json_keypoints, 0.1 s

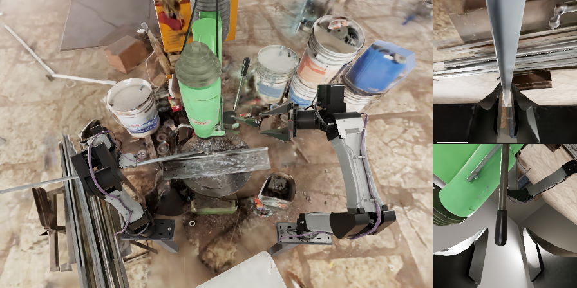R 236 -110 427, 20 93 -32, -69 -10 -72, 51. L 242 548 44, -6 27 -96, -97 -23 0, 12. Camera -182 15 1000, 51 3 -86, 3 -100 -2
{"right": {"points": [211.2, -220.7, 465.0, 260.2, -106.3, 452.2, 211.4, -113.1, 401.1]}, "left": {"points": [250.0, 514.8, 159.4, 226.6, 544.0, 44.3, 258.0, 551.5, 44.3]}}

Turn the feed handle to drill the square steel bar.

{"right": {"points": [209.7, -233.9, 460.0, 257.4, -118.9, 446.4, 216.3, -131.4, 388.4]}, "left": {"points": [231.3, 545.3, 202.0, 211.6, 584.1, 89.7, 230.4, 590.7, 90.5]}}
